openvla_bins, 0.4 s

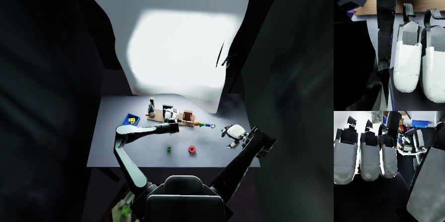R 380 191 1199, -72 51 47, 36 86 -37, 56, tips 42 117 75, 45 35 81, 22 79 11, 36 77 -2, 48 77 -19. L 10 5 1274, -23 -85 48, -11 51 85, 23, tips 20 -98 80, 21 -49 81, 16 -73 18, 32 -72 8, 49 -71 -4. Camera 1248, 0 -51 -86

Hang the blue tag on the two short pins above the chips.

128 128 128 128 128 128 163 128 128 128 128 128 128 128 128 128 128 128 128 128 128 128 129 124 131 128 128 128 43 128 128 128 128 128 128 128 128 128 128 128 128 128 128 128
